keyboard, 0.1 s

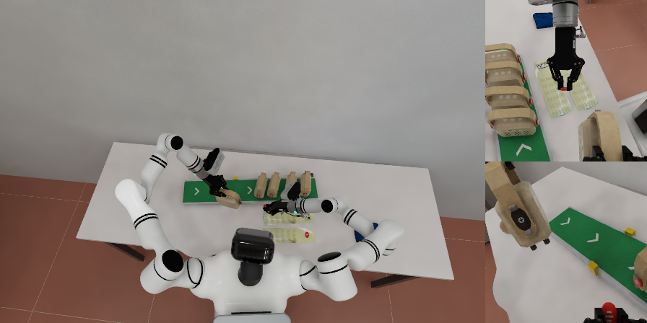R 87 1224 447, -68 70 24, 58 31 75, 17. L -96 1079 464, 50 85 -19, -33 -2 -94, 22. Camera 1398, -2 87 49, 100 2 0

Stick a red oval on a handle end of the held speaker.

R> a4 r8 s2 i3 q2 j2 x7 L> x22
